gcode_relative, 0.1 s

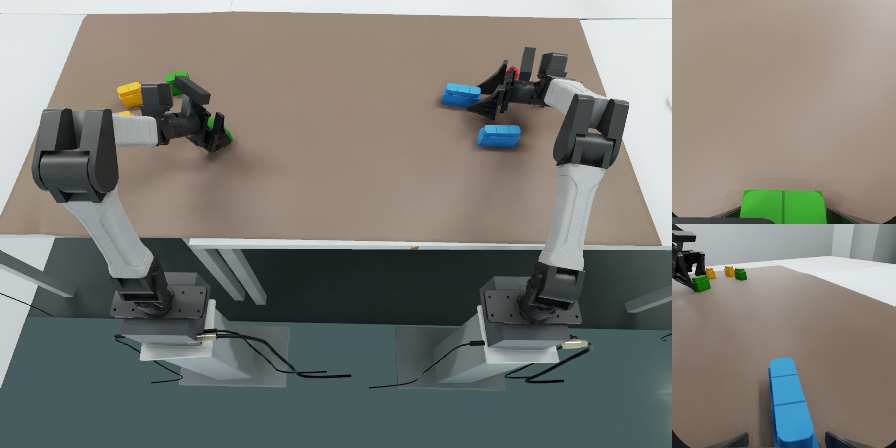R 569 -350 22, 31 93 -18, 95 -32 -3, 66. L 441 339 21, 63 -52 -58, -63 -78 2, 73. Camera -222 18 860, 44 1 -90, 1 -100 0

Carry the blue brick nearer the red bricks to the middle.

T1 G91 G1 X0.0 Y-0.1 Z0.3 A0.0 B0.0 C0.0 S66.6
T2 G91 G1 X0.0 Y0.1 Z-0.4
